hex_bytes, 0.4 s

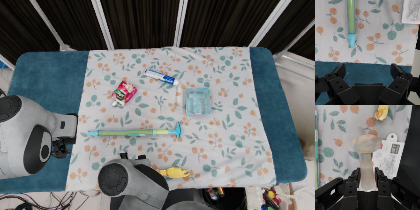R -103 780 37, -3 99 10, 17 11 -98, 27. L -317 704 143, 0 100 0, 5 0 -100, 84. Camera 867, 1 93 37, 100 -2 0

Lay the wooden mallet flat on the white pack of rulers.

6BE944995824817907FEB800800800800800800030
